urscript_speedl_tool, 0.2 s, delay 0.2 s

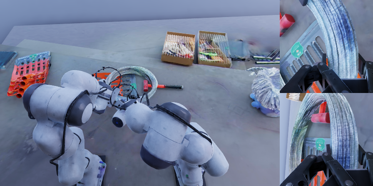R -51 990 606, 25 58 77, 13 77 -62, 48. L -182 992 629, 44 85 29, -48 49 -73, 54. Camera 1093, -2 83 56, 100 2 0

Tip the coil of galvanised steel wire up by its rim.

speedl(in_tool([0.003, 0.002, 0.001, 0.01, -0.01, 0.00]), a=5) # right
rq_move(215) # right
speedl(in_tool([0.002, 0.001, 0.001, -0.03, 0.00, 0.01]), a=5) # left
rq_move(225) # left
